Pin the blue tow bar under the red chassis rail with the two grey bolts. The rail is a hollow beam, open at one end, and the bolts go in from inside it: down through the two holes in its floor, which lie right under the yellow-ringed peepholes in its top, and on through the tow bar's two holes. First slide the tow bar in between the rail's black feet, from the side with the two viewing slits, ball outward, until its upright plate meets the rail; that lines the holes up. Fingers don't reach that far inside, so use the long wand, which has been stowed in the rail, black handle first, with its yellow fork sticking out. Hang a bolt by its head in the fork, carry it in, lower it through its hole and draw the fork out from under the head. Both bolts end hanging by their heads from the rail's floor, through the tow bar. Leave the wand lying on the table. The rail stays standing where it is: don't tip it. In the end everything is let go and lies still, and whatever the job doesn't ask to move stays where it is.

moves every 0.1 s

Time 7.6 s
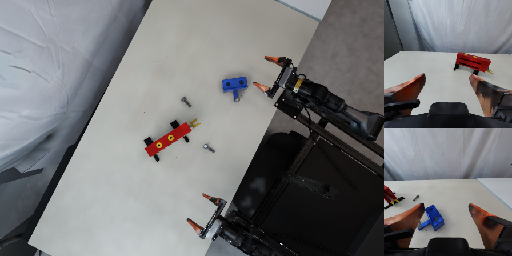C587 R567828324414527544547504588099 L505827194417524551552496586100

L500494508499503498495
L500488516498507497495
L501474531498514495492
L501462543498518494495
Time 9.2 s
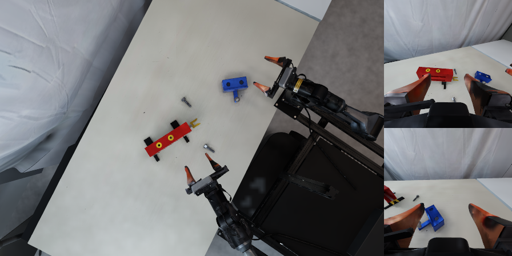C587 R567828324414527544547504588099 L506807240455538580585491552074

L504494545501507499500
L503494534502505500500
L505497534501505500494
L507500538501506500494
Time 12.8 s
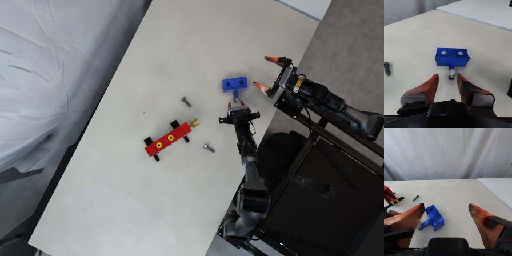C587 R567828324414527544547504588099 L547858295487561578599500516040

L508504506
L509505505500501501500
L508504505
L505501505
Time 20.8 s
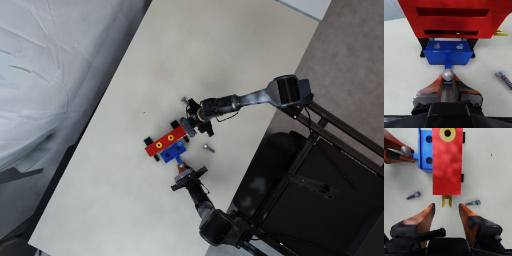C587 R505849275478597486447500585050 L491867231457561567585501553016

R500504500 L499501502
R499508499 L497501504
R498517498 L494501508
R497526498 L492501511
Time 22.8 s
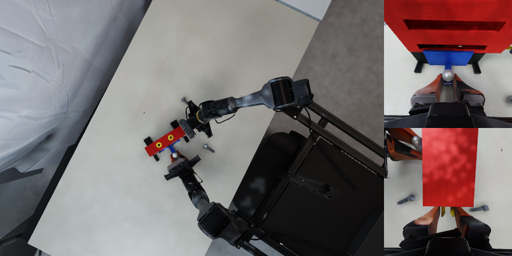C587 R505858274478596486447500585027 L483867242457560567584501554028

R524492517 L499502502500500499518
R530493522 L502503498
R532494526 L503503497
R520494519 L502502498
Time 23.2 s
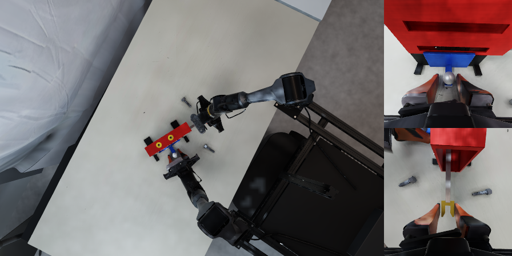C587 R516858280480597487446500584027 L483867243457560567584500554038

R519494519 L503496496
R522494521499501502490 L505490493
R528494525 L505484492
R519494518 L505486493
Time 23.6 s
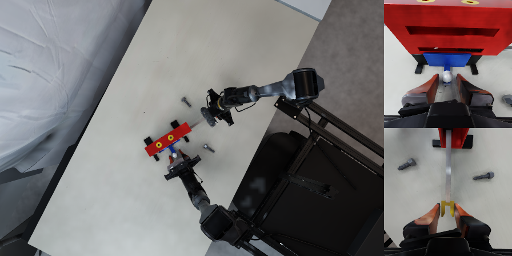C587 R526858287481597487446501584027 L484865242458561567585500553038

R519495518 L504486492
R522495521 L504484491
R528495525 L505482490
R519495519 L504486492
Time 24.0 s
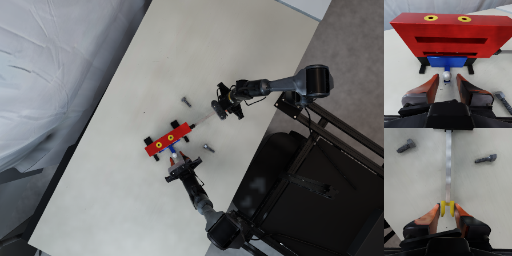C587 R536858293481597486446501584027 L485860240458561567585500553038

R519495519 L502492494
R522495522500501502490 L501497495
R527495525 L501498496
R519496518 L501498497
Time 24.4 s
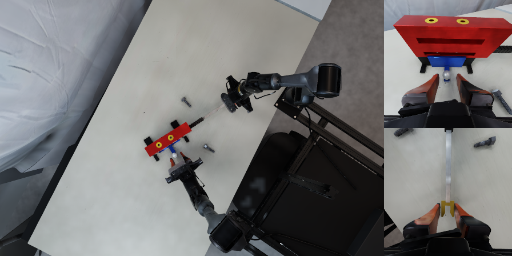C587 R545857300480597487446501584027 L486859240458561567585500553038

R508497524501496501490 L500497497
R499497533502492500490 L500498498
R496497536502491500490 L500499498
R488498537502489499490
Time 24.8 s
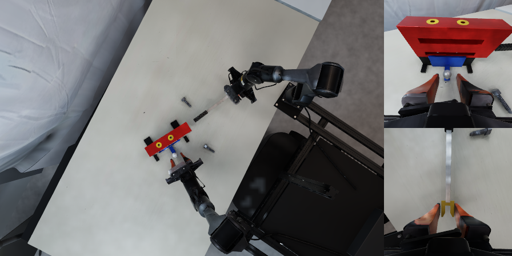C587 R547857309481597488440499580027 L486859239458561567585500553038

R482498538503488498490
R478498541503487498490
R484498532503490499490
R485499533503489498490
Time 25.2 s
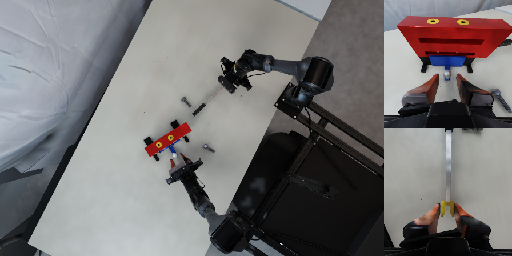C587 R541858320485598488431498572027 L486859239458561567585500553038

R484500536503488498490
R481499542504486498490
R486499533503489498490
R486499533503489498490
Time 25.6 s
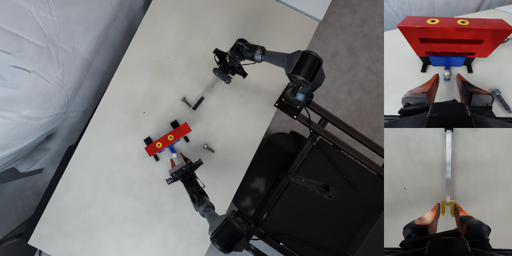C587 R536859331489599490422498563027 L486859239458561567585500553038

R485499536503488497490
R482499542504487497490
R487499534503490498490
R488499534503490498490
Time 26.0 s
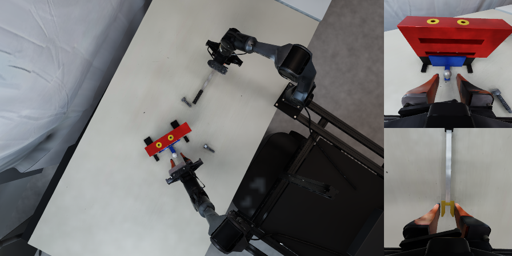C587 R531860342492599492415498552027 L486859239458561567585500553038

R486499537504488497490
R483499542504486497490
R489499532503490498490
R485500529506489498490
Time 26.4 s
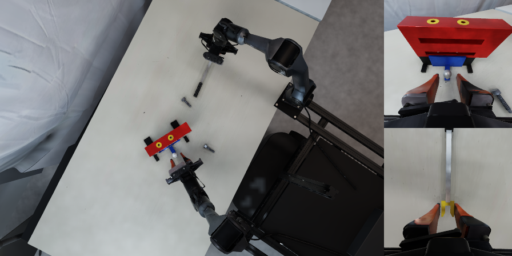C587 R526861352496600495409498541027 L486859239458561567585500553038

R478501529509486497490
R470503525513482497490
R468505518516481497490
R467507513518481498490
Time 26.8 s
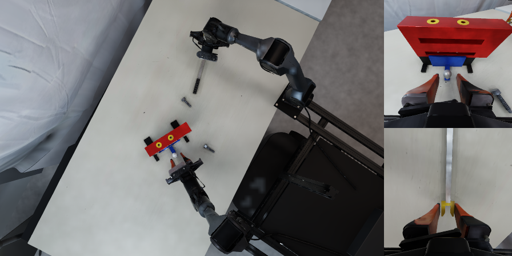C587 R517862359498600506403496524028 L486859239458561567585500553038

R467509511518481498490
R466510510518481498490
R467509510517482498490
R477506509513487498490
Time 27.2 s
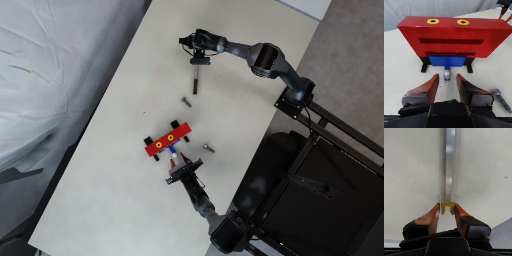C587 R507865360496597523400495503028 L486859239458561567585500553038

R480505508512489499490
R482505508511490499490
R482505509510490499490
R484504510509491499490
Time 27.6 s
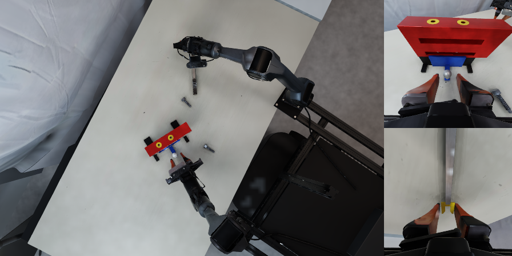C587 R501866360494595532400496492028 L486859239458561567585500553038

R489502509507493499490
R490501509507494499490
R490501509507494499490
R489501508507494499490
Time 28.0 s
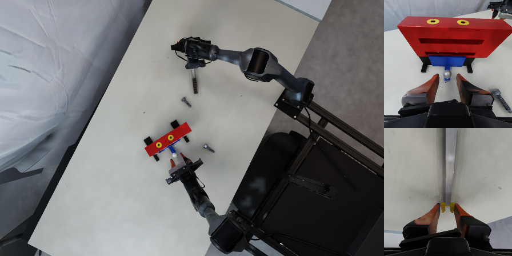C587 R499868361493593537401498486028 L486859239458561567585500553038

R488501508506494500490
R490500508506495500490
R492500508504496500490
R495499508503498500490
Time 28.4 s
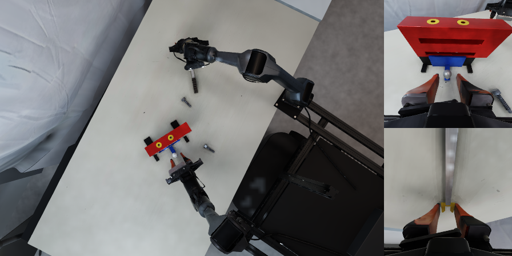C587 R496868361492591540402499482028 L486859239458561567585500553038

R496498507
R497498507
R497498507
R498499506
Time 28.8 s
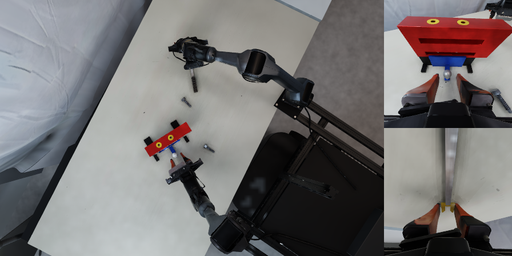C587 R496868362491591541402499481028 L486859239458561567585500553038

R500499504
R501499503
R501500502
R501500502
hold
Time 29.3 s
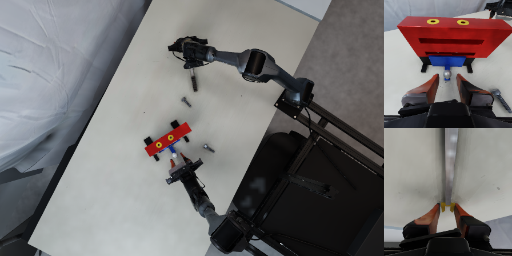C587 R495868363491591541402499481028 L486859239458561567585500553038

hold
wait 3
L502488504500500502500
L504477508501501504500
L509459516502502505500
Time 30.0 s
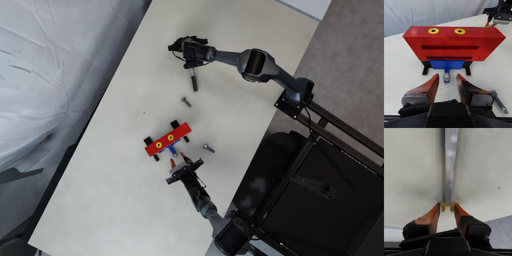C587 R495868363491591541402499481028 L487854240456558568585502553038

L513446523502503506500
L514439531502502504500
L514438536
L513449545497498495500
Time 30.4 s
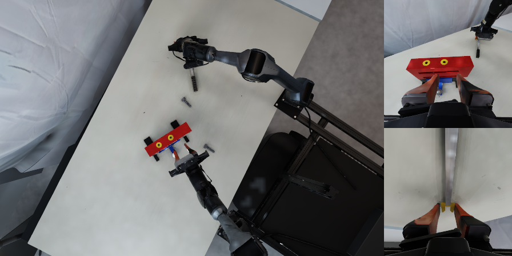C587 R495868363491591541402499481028 L491834251455554571586506550038

L513458552493496490500
L511477550489495487500
L509497546486494486500
L507510538486494486500
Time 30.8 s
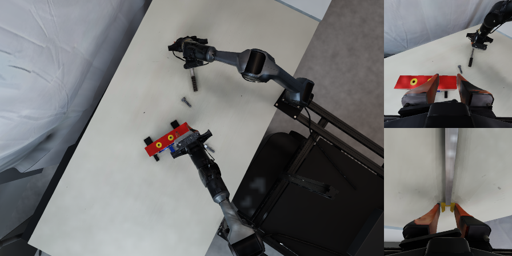C587 R495868363491591541402499481028 L494825268458565563584502554038

L505519535486494487500
L503524535486494488500
L503526534486494488500
L503530533487494489500
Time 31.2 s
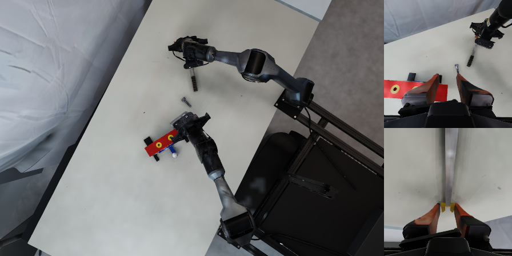C587 R495868363491591541402499481028 L494832279464579550581500559038

L502532531487494490500
L502534531488494490500
L503526522490495493500
L503527520492495493500
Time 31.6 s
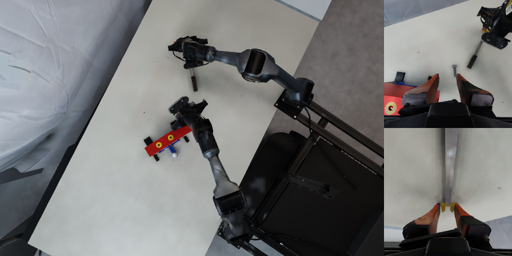C587 R495868363491591541402499481028 L493841289468587538577500564038

L502527521493496494500
L501528522493496494500
L502527518493496495500
L504520513495497496500
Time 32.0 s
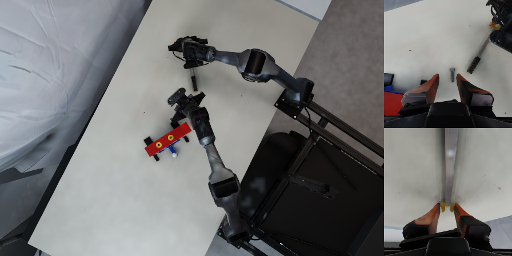C587 R495868363491591541402499481028 L493850295471591531574500567038

L504516510496498497500
L503513509497498497500
L503512509497499497500
L504511507497499498500
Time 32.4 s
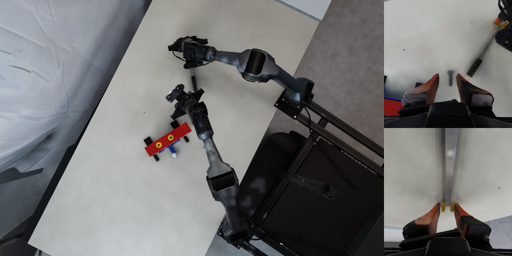C587 R495868363491591541402499481028 L492854298473592529573500569038

L504510506497499498500
L504509505497499498500
L504509505497499498500
L504509505497499498500
